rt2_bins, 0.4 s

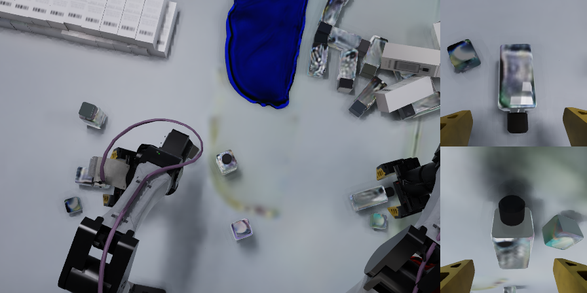R 325 -328 66, -18 34 -92, -89 -45 1, 63. L 251 270 64, -2 73 -68, 100 3 1, 71. Camera 146 10 1259, 18 3 -98, 17 -98 0

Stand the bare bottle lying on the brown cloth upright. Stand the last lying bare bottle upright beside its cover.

0 128 128 128 127 128 127 84 128 128 128 128 128 128 60
